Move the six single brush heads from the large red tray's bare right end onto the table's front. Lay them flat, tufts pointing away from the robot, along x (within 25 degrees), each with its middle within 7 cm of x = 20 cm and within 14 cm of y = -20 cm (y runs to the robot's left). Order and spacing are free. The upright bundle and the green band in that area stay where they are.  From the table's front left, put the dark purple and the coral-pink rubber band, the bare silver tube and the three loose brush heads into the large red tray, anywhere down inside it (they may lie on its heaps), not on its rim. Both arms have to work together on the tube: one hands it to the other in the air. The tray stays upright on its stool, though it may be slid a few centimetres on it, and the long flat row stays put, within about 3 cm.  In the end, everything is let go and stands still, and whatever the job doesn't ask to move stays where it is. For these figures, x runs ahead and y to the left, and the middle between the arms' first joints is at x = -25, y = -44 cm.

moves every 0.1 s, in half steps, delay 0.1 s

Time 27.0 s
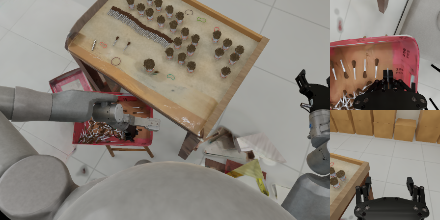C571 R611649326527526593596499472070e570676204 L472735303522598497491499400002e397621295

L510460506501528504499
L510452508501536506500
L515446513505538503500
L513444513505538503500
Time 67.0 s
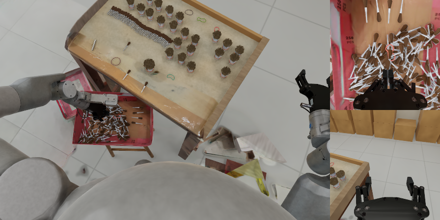C571 R611649326527526593596499472070e570676204 L440737325537593499497500400007e388613286

hold
hold
hold
hold
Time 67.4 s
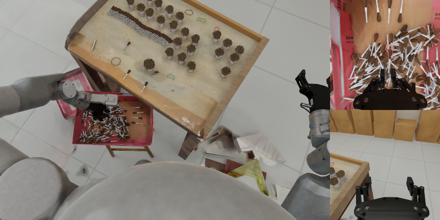C571 R611649326527526593596499472070e570676204 L440737325537593499497500400012e387613285

L499482494
L499462486500500502500
L500468463501500506500
L502486442502500510500
L500496436500500508500
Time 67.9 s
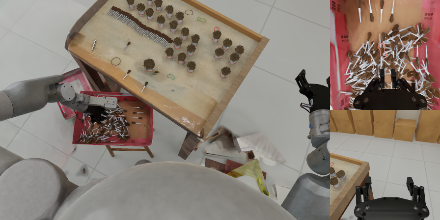C571 R611649326527526593596499472070e570676204 L439733319533594499496500400012e384611279

L498504435500500508500
L491514432500500508500
L491516432497500507500
L486518448
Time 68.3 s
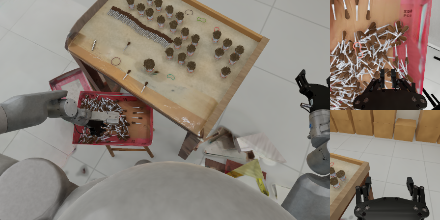C571 R611649326527526593596499472070e570676204 L438735305527596499497500400012e381610273

L485518460
L480512465
L478504464
L481496469
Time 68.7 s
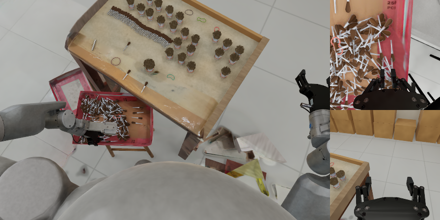C571 R611649326527526593596499472070e570676204 L435737298526596499496500400012e380609271

L483494471e494482483
L487492476e495482487
L484496473
L485498477
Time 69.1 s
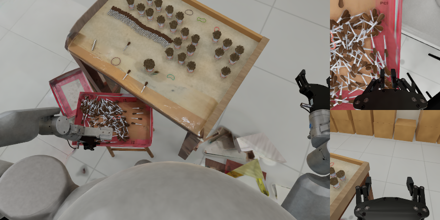C571 R611649326527526593596499472070e570676204 L432736293526596499497500400012e378607267

L491498488
L494498489
L493498487
L493498485
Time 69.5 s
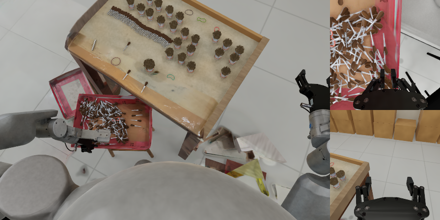C571 R611649326527526593596499472070e570676204 L431735292526596499497500400012e378606265

L493498485
L493498485
L493498487
L496500491
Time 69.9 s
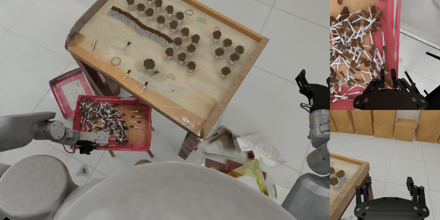C571 R611649326527526593596499472070e570676204 L430735290526596499497500400012e377605263

L499500494
L499500496
L499502496
L499502496
L499500496
hold
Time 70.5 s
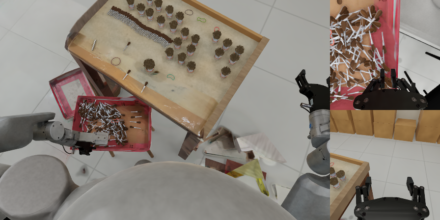C571 R611649326527526593596499472070e570676204 L429735289526596499497500400012e377605263

hold
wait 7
L507480505
L512460510500502502500
L537470529502504500500
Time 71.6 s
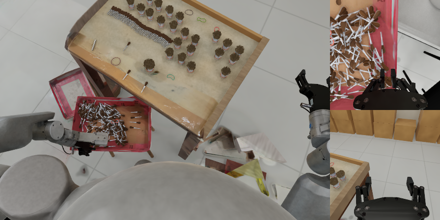C571 R611649326527526593596499472070e570676204 L430731288525597497496498400012e377605263

L559490544503506497500
L570498548503508497500
L566502549503506497500
L566504549502506498500
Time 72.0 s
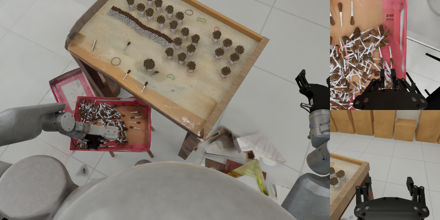C571 R611649326527526593596499472070e570676204 L440730295526597497493498400012e379607268

L566506551502508500500
L545504535504506499500
L537506531503504497500
L535508531502502500500
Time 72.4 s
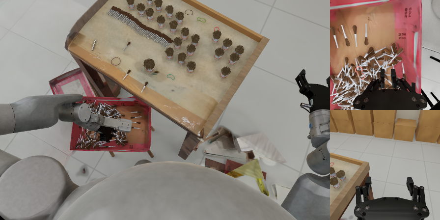C571 R611649326527526593596499472070e570676204 L450731301526596496489499401012e383611279

L540508532502504500500
L535506529
L528504525502502500500
L523502522
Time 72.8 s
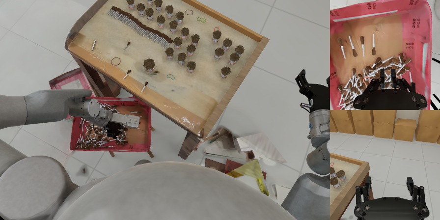C571 R611649326527526593596499472070e570676204 L457733305526596495487498401012e387614285

L516502519502502498500
L514502515
L511502514
L513504513
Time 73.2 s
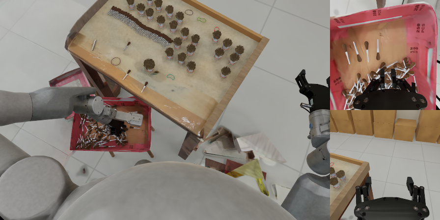C571 R611649326527526593596499472070e570676204 L459734307527596494485498401012e389615288

L512504516504502499500
L511504514
L511502512
L508502510
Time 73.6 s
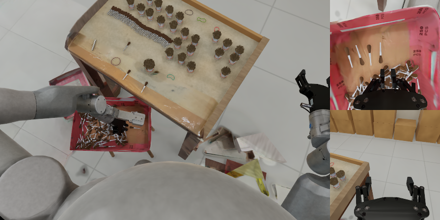C571 R611649326527526593596499472070e570676204 L461735309527596495484499401012e391616290

L504500509
L502500508
L502498508
L502498508
L502498508
L501498506
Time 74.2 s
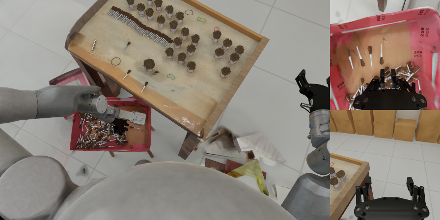C571 R611649326527526593596499472070e570676204 L462735309527596495484499401012e391616290

L501498504
hold
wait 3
L523510501499498494500
L542518503498498490500
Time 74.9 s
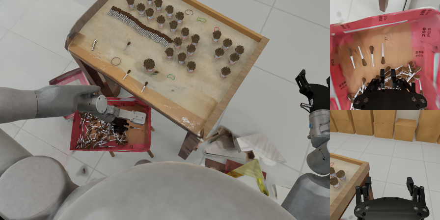C571 R611649326527526593596499472070e570676204 L463735310528596496485500401012e392616290

L539518500498500490500
L526520498499500494500
L518524496499500496500
L518522496497500497500
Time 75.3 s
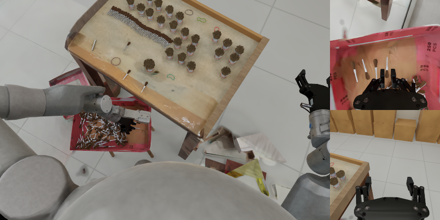C571 R611649326527526593596499472070e570676204 L470739311535594496486501401012e395619294

L511518495
L510514498500500498500
L510512498
L508512498500500498500
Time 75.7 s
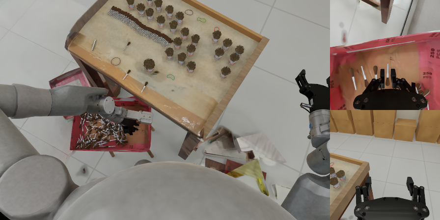C571 R611649326527526593596499472070e570676204 L472741311536593495487500401012e397621296

L505512497
L499512496
L499512496
L500510498
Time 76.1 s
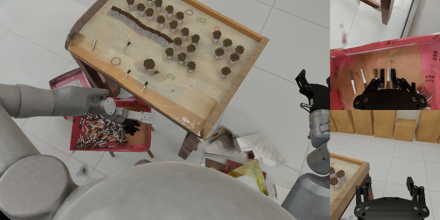C571 R611649326527526593596499472070e570676204 L473743311537593495487500401012e399622297

L501506496
L499502496
L499502496
L499502496
L499502496
L499502496
hold
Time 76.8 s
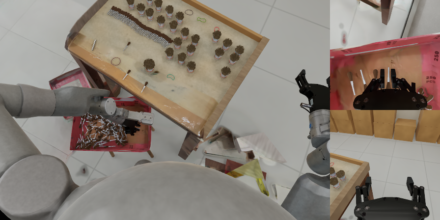C571 R611649326527526593596499472070e570676204 L473744311537593495487500401012e399623297

hold
L500502498500500500495
L500504498500500500495
L500504500
hold
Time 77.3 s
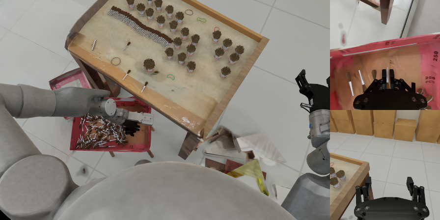C571 R611649326527526593596499472070e570676204 L473745310537593495487500401005e399623297

hold
hold
L500502500500500500496
hold
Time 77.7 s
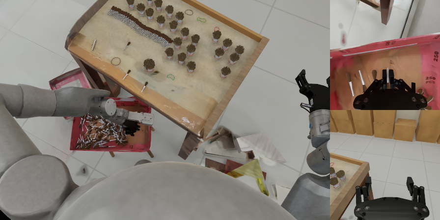C571 R611649326527526593596499472070e570676204 L473745310537593495486500401001e399623297

hold
hold
L497486503
L493472504
L486450503
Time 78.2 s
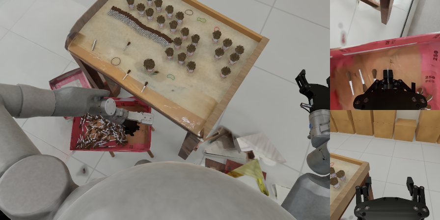C571 R611649326527526593596499472070e570676204 L472744310536593495487500401001e398622296

L480438504
L489456506
L499482506
L502496502
